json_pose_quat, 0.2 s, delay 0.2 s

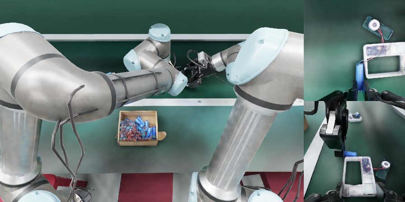R 571 -144 12, 1 74 -67, 100 -4 -3, 63. L 529 -46 16, -9 -6 -99, -11 -99 7, 13. Camera -2 5 869, 47 -1 -88, 0 -100 0
{"right": {"position": [0.571, -0.144, 0.012], "rotation": [0.289, -0.664, -0.629, -0.284], "gripper": 0.063}, "left": {"position": [0.529, -0.046, 0.016], "rotation": [0.034, 0.997, -0.054, -0.042], "gripper": 0.013}}

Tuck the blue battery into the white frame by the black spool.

{"right": {"position": [0.570, -0.144, 0.012], "gripper": 0.050}, "left": {"position": [0.539, -0.052, 0.036], "rotation": [0.070, 0.972, 0.066, -0.214], "gripper": 0.000}}
